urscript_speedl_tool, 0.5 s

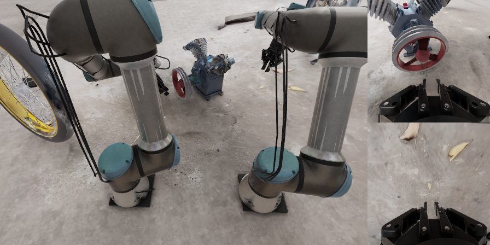R 438 620 978, -26 96 -14, 47 0 -89, 25. L -118 662 853, 57 82 7, 13 -1 -99, 32. Camera 754, -2 73 68, 100 3 0

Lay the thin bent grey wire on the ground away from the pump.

speedl(in_tool([0.000, 0.000, 0.000, 0.00, 0.00, 0.00]), a=5) # right
rq_move(182) # right
speedl(in_tool([0.000, 0.000, 0.001, 0.00, 0.00, 0.01]), a=5) # left
rq_move(163) # left
